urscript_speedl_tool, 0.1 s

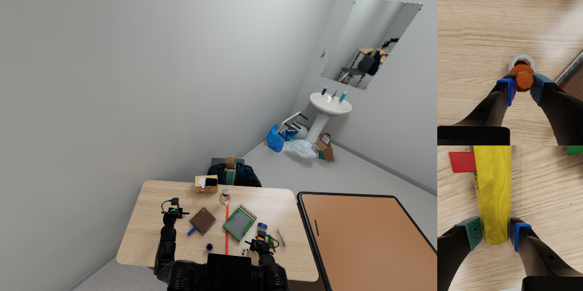R 259 1177 264, 4 99 10, 92 0 -38, 30. L -239 1083 455, 1 87 50, 100 0 -3, 17. Camera 1195, 2 72 70, 100 -2 0

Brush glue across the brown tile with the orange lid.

speedl(in_tool([0.000, 0.000, 0.000, 0.00, 0.00, 0.00]), a=5) # right
rq_move(255) # right
speedl(in_tool([0.001, -0.005, 0.070, 0.00, 0.00, 0.00]), a=5) # left
rq_move(255) # left
